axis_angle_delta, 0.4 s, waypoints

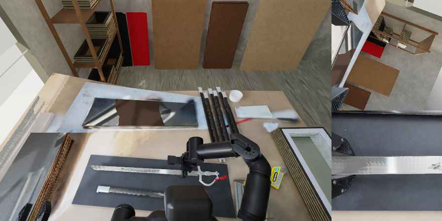R 362 -36 64, 0 11 -99, 100 -1 0, 32. L 99 600 401, 100 7 0, 6 -93 37, 103. Camera -45 55 1185, 65 3 -76, 5 -100 0

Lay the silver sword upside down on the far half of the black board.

right position: -0.1 0.1 -1.7; rotation: 0.83 -0.55 0.03 0.7; gripper: 0.0
left position: 0.0 0.0 0.0; rotation: -0.68 -0.20 -0.71 0.5; gripper: 10.3
